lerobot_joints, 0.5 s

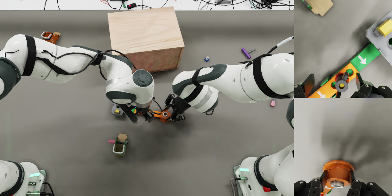R joints 41 17 7 -142 81 155 43, 282 -129 23, -17 50 -85, -94 -33 -1, 47. L joints -14 44 -50 -111 46 133 142, 287 -4 35, -2 1 -100, 78 63 -1, 80. Camera -60 -3 1028, 40 -3 -92, -3 -100 2
{"right_j1.pos": 41.4, "right_j2.pos": 16.5, "right_j3.pos": 6.7, "right_j4.pos": -142.2, "right_j5.pos": 80.9, "right_j6.pos": 154.6, "right_j7.pos": 42.9, "right_grip.pos": 53, "left_j1.pos": -13.7, "left_j2.pos": 44.4, "left_j3.pos": -50.1, "left_j4.pos": -111.3, "left_j5.pos": 45.6, "left_j6.pos": 132.5, "left_j7.pos": 141.6, "left_grip.pos": 90}

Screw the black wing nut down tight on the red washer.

{"right_j1.pos": 41.6, "right_j2.pos": 16.3, "right_j3.pos": 7.0, "right_j4.pos": -142.9, "right_j5.pos": 81.0, "right_j6.pos": 154.1, "right_j7.pos": 42.8, "right_grip.pos": 8, "left_j1.pos": -13.9, "left_j2.pos": 43.0, "left_j3.pos": -49.9, "left_j4.pos": -111.6, "left_j5.pos": 45.7, "left_j6.pos": 132.7, "left_j7.pos": 141.0, "left_grip.pos": 89}
